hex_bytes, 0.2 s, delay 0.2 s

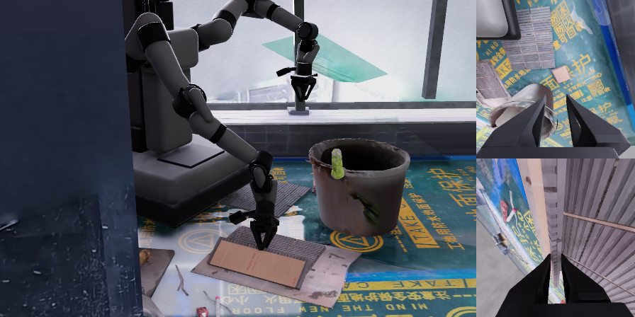R 72 817 1474, -8 77 -64, 37 62 70, 18. L 245 517 2082, 0 100 -1, 56 1 83, 35. Camera 878, 0 34 94, 100 0 0

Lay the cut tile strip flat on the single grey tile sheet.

7FB7A67F0800800800F168008008008008008009ED
